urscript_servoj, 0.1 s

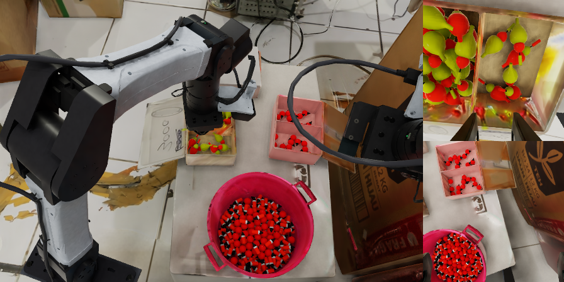R joints 15 78 98 -85 6 15, 271 -175 298, 42 0 -91, -2 -100 -1, 98. L joints -20 109 85 -66 -1 43, 335 108 85, 1 1 -100, -90 -45 -1, 27. Camera 4 0 713, 43 11 -90, 32 -95 4
servoj([0.2677, 1.3670, 1.7078, -1.4918, 0.1098, 0.2598]) # right
rq_move(0) # right
servoj([-0.3529, 1.9078, 1.4889, -1.1471, -0.0115, 0.7544]) # left
rq_move(184) # left

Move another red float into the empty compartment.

servoj([-0.2968, 1.9771, 1.6465, -1.2638, -0.0077, 0.4782]) # left
rq_move(188) # left
